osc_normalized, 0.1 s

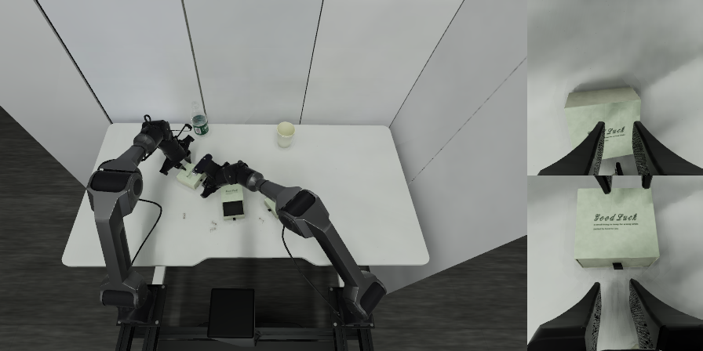R 401 161 32, 28 55 -79, 88 -47 -1, 25. L 455 242 68, 12 -16 -98, 84 -51 18, 25. Camera -118 -26 941, 52 -2 -85, 1 -100 3

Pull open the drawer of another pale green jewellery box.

[0.007, 0.007, -0.014, 0.000, 0.000, 0.000, 0.49, 0.000, 0.000, 0.000, 0.000, 0.000, 0.000, 0.50]
